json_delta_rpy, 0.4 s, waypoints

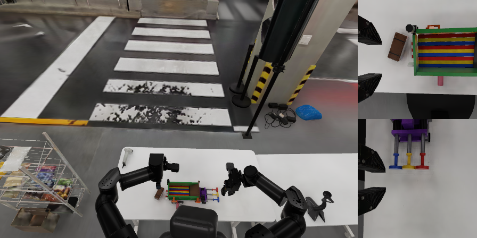R 387 -298 160, 0 0 -100, -3 -100 0, 25. L 437 160 201, -17 0 -99, -98 3 17, 50. Camera -95 78 1398, 69 -4 -72, -2 -100 3

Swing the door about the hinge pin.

{"done": true}
